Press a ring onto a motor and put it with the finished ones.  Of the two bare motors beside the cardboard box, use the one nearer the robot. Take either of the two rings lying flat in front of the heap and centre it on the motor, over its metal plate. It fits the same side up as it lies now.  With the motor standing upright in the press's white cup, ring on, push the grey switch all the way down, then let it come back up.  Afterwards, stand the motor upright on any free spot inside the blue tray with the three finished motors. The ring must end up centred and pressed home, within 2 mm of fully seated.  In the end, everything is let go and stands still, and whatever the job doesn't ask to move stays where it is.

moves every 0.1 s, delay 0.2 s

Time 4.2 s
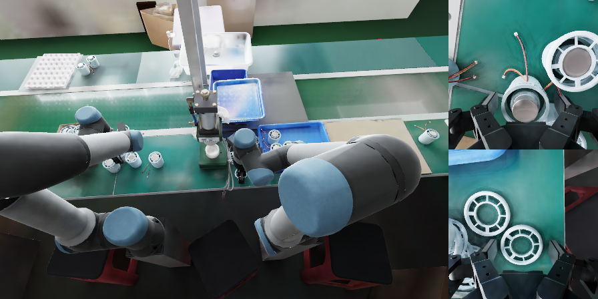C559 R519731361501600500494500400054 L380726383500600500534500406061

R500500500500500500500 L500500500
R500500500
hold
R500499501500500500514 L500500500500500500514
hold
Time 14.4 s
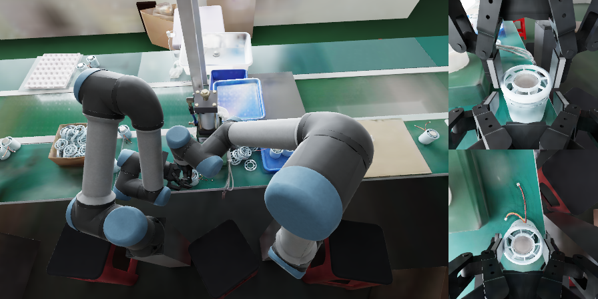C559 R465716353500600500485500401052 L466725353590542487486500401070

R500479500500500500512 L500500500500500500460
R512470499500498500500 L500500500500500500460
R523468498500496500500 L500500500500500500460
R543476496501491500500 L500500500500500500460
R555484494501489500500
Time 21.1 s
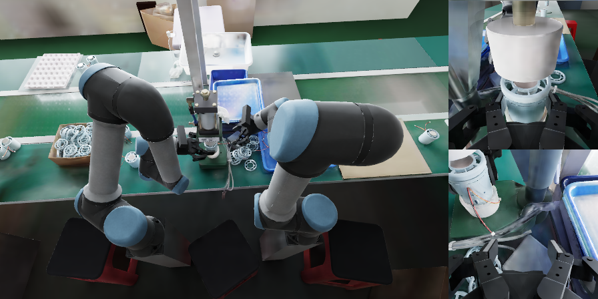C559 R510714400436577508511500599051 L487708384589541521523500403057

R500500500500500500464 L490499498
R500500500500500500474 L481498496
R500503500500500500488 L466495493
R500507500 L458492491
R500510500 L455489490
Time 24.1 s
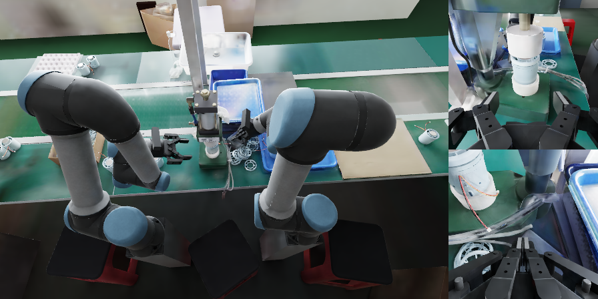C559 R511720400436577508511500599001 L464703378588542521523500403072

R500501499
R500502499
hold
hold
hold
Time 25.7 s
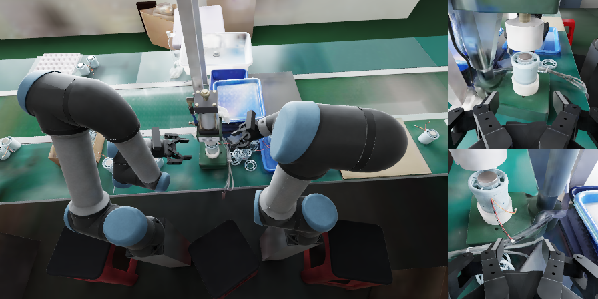C559 R508711391422562510513501599064 L464703378588542521523500403072

R467493482503501515500
R457498491502501510500
R455500499501500505500
R461500501500500503500
R472499504
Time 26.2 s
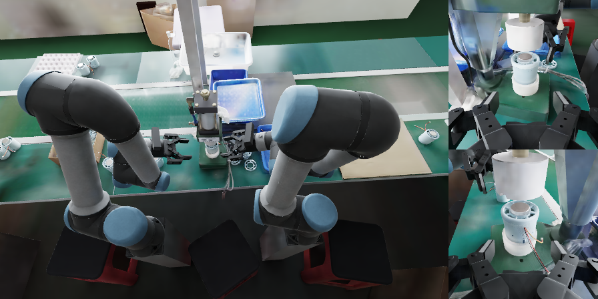C559 R494709383411543514515500599074 L464703378588542521523500403072

R479500504
R490499502
R496499501
hold
hold
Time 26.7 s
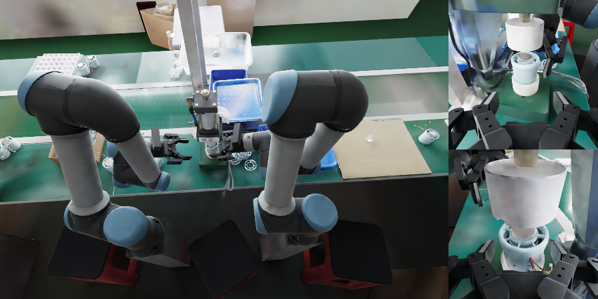C559 R485709384410542513515500599074 L464703378588542521523500403072

R499498501
R499498501
hold
hold
hold
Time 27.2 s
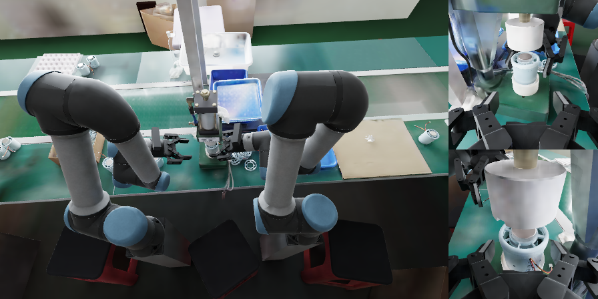C559 R485709384410542513515500599074 L464703378588542521523500403072

R500500501500500500460
R500500501500500500460
R500500501500500500460
R500500500500500500460
R500499500500500500460
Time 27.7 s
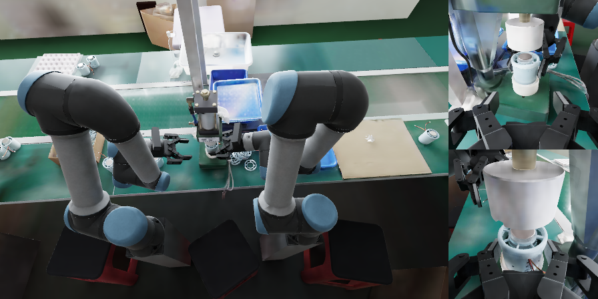C559 R485709384410542514515500599050 L464703378588542521523500403072

R500499500500500500460
R500496500500500500460
R500494500
R500490500
R500489500
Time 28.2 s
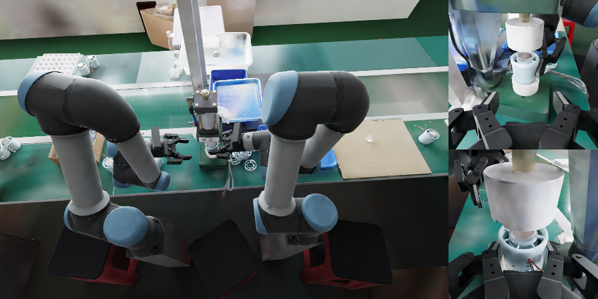C559 R485708384410542514515500599050 L464703378588542521523500403072

R509491498
R518494497
R535497495
R544498494
R534499495
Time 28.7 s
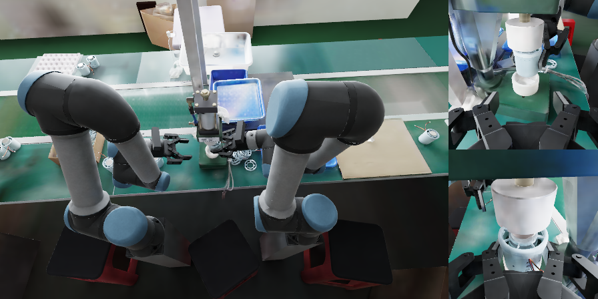C559 R491705383410543513515501599050 L464703378588542521523500403072

R534499501
R527500503
R546498506501498500490
R557499510
R574497516501497500490
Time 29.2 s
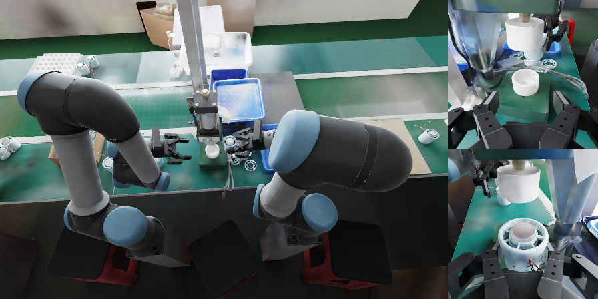C559 R507705383410542513514501599050 L464703378588542521523500403072

R576497518500497500490
R574497518500496500490
R574498518500496500490
R574498518501497500490
R574498518500497500490
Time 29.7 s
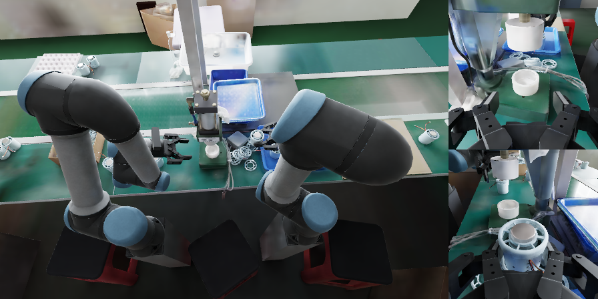C559 R541703392410542508509500600050 L464703378588542521523500403072

R574498518500497500490
R572499517500497500490
R570500516500497500490
R560515513
R552529511
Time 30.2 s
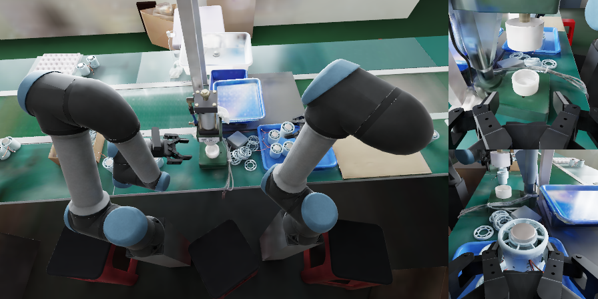C559 R574702401409542504504500600050 L464703378588542521523500403072

R537543506
R527546504
R512540501
R506532501
R501519500
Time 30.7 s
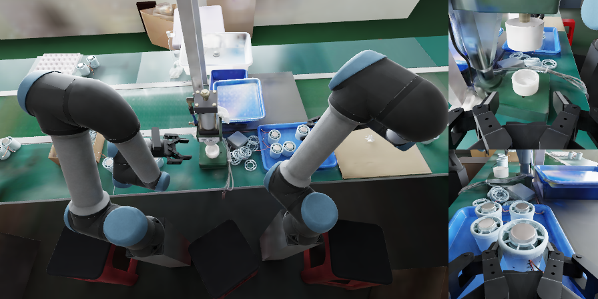C559 R590719405409542503504500600050 L464703378588542521523500403072

R500513499
R500505498
R500503498
hold
hold
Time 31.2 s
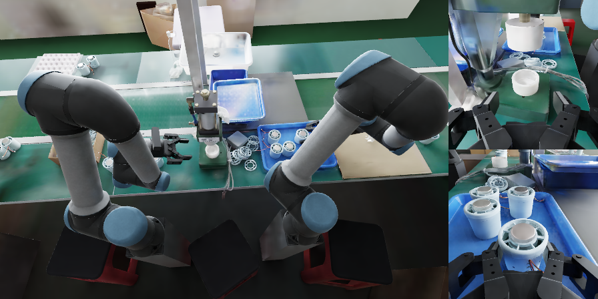C559 R590724405409542503504500600050 L464703378588542521523500403072

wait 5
R500500500500499500526
R500500500500499500526
R500500500500499500526
R500500501500500500521
R508494500500500500508
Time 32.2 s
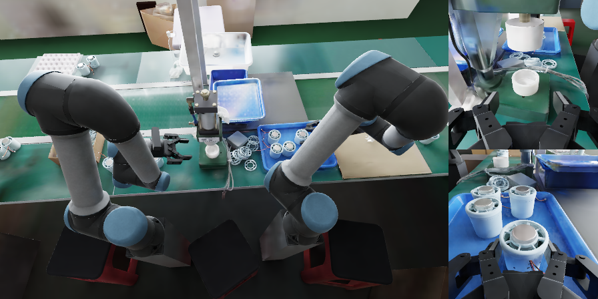C559 R590724404409542502503500600069 L464703378588542521523500403072

R515488500
R524477499
R528470499
R529465499
R525466499
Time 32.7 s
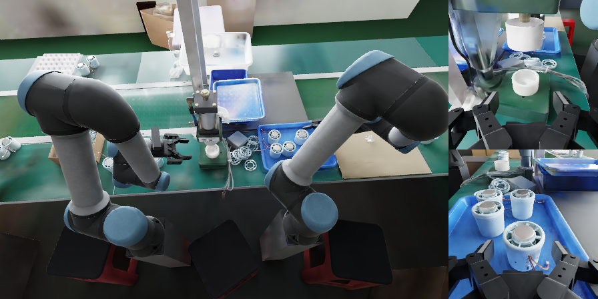C559 R597718404409542502503501600076 L464703378588542521523500403072

R518473500
R513480500
R507490500
R504495500
R501498501
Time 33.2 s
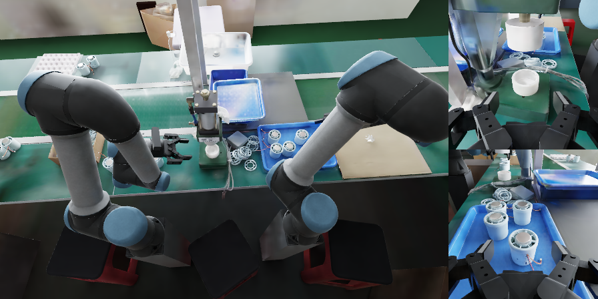C559 R605707404409542502503501600076 L464703378588542521523500403072

R501498501
hold
hold
hold
hold
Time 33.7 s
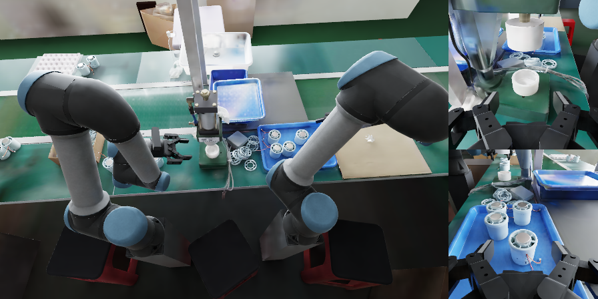C559 R605707404409542502503500600076 L464703378588542521523500403072

hold
hold
hold
hold
hold
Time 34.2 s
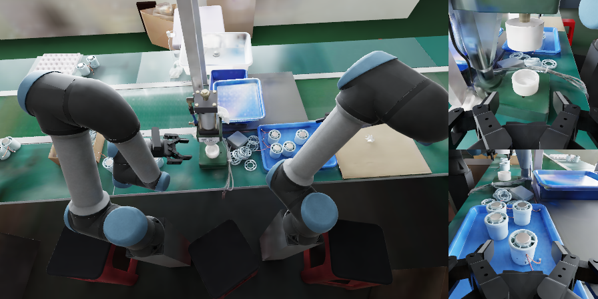C559 R605707404409542502503500600076 L464703378588542521523500403072

hold
hold
hold
hold
hold
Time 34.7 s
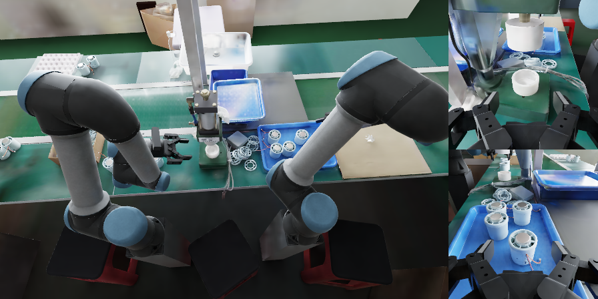C559 R605707404409542502503500600076 L464703378588542521523500403072

done
